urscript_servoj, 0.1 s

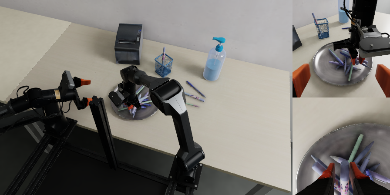R joints 48 118 -82 6 59 -91, 196 40 62, -5 8 -100, 54 84 4, 23. L joints -45 6 -6 0 23 0, 127 177 193, 68 -66 -31, -70 -71 -3, 98. Camera -398 -278 1019, 56 21 -80, 36 -93 0
servoj([0.8317, 2.0585, -1.4278, 0.1044, 1.0303, -1.5880]) # right
rq_move(196) # right
servoj([-0.7806, 0.0996, -0.1031, -0.0025, 0.4067, 0.0015]) # left
rq_move(4) # left

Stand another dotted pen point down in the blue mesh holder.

servoj([0.8305, 2.0560, -1.4142, 0.1070, 1.0031, -1.5823]) # right
rq_move(198) # right
rq_move(0) # left
